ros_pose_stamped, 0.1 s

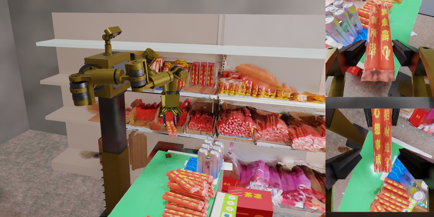R 413 -80 276, -11 24 -96, 91 42 0, 76. L 383 1 220, 34 -66 -67, -90 -44 -2, 55. Camera 932 -1680 984, -32 88 -34, 94 34 0
right_pose: {position: {x: 0.4134, y: -0.0799, z: 0.2758}, orientation: {x: -0.536, y: -0.834, z: -0.072, w: 0.113}}
right_gripper: {position: 0.0756}
left_pose: {position: {x: 0.3827, y: 0.0014, z: 0.2205}, orientation: {x: 0.772, y: -0.487, z: 0.351, w: 0.208}}
left_gripper: {position: 0.0546}

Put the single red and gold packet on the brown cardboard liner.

right_pose: {position: {x: 0.4119, y: -0.0804, z: 0.2731}, orientation: {x: -0.534, y: -0.835, z: -0.069, w: 0.113}}
right_gripper: {position: 0.0762}
left_pose: {position: {x: 0.4270, y: 0.0183, z: 0.2344}, orientation: {x: 0.787, y: -0.453, z: 0.383, w: 0.171}}
left_gripper: {position: 0.0420}
